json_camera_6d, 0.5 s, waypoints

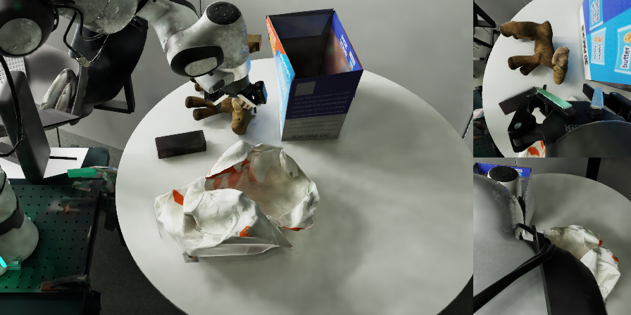R 3 -120 1526, 9 51 85, 99 7 -15, 88. Camera 1179, 1 -65 -76
{"arm": {"position": [0.003, -0.120, 1.526], "rotation": [0.135, -0.855, 0.501, 0.986, 0.068, -0.150], "gripper": 0.088}}

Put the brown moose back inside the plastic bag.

{"arm": {"position": [-0.004, -0.123, 1.539], "rotation": [0.258, -0.861, 0.439, 0.956, 0.163, -0.243], "gripper": 0.087}}
